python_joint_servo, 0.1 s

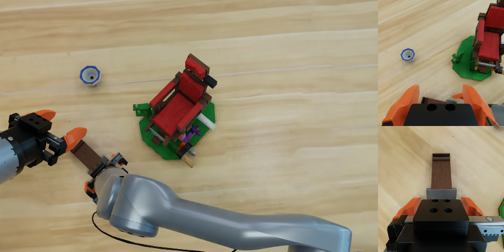R joints 70 144 -118 35 -13 23, 277 183 28, 37 36 -86, 69 -72 0, 69. L joints -34 83 -64 30 2 -1, 323 193 230, 55 -36 -76, -55 -83 -1, 55. Camera 138 1 756, 30 -2 -95, -8 -100 0
right.servo_j([1.216, 2.519, -2.056, 0.614, -0.229, 0.394])
right.gripper.move(0.069)
left.servo_j([-0.598, 1.440, -1.120, 0.530, 0.031, -0.011])
left.gripper.move(0.055)

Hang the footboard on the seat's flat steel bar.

right.servo_j([1.212, 2.528, -2.056, 0.606, -0.227, 0.390])
right.gripper.move(0.070)
left.gripper.move(0.056)
